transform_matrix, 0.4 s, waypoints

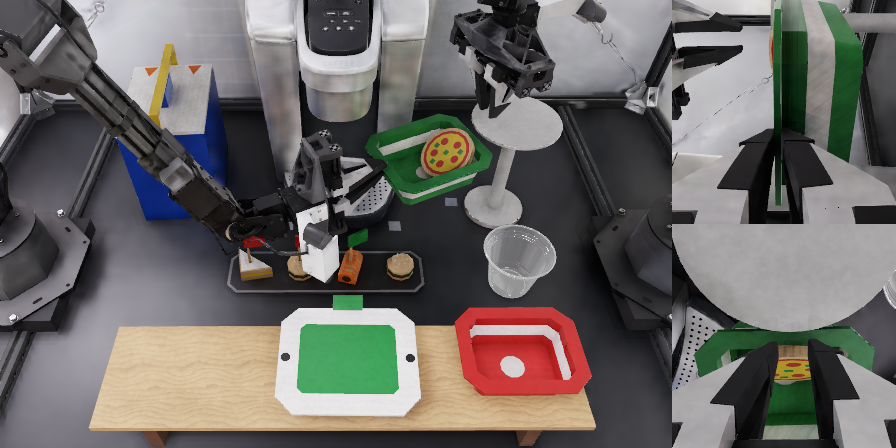R 127 -195 219, -1 -2 -100, -91 -42 2, 17. L 70 -47 165, 43 -90 5, 3 -4 -100, 3. Camera -497 0 668, 68 1 -74, 0 -100 -1
right matrix: 0.423 -0.906 -0.012 0.127 -0.906 -0.423 -0.018 -0.195 0.011 0.018 -1.000 0.219; gripper: 0.017
left matrix: -0.904 0.029 0.427 0.070 -0.428 -0.041 -0.903 -0.047 -0.008 -0.999 0.050 0.165; gripper: 0.003

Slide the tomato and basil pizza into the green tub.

right matrix: 0.420 -0.908 -0.004 0.126 -0.908 -0.420 -0.007 -0.194 0.004 0.007 -1.000 0.224; gripper: 0.018
left matrix: -0.908 0.015 0.419 0.066 -0.420 -0.043 -0.907 -0.044 0.004 -0.999 0.045 0.164; gripper: 0.000
